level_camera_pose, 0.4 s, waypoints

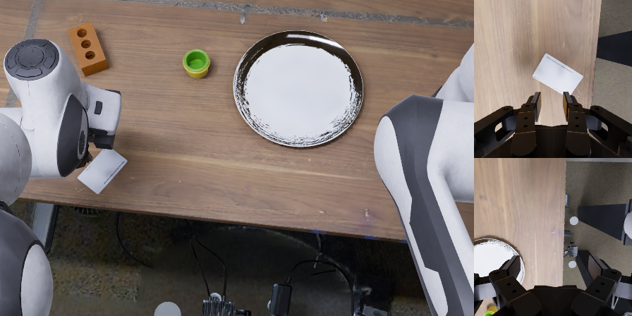R 270 800 294, 0 100 1, -10 0 -99, 85. L -270 1011 397, -2 100 2, -11 2 -99, 29. Camera 1109, 0 94 35, 100 0 0
R568700323500600501490500401085 L433753349498600502489502401029

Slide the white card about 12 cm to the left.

L433751349498600503490503401085
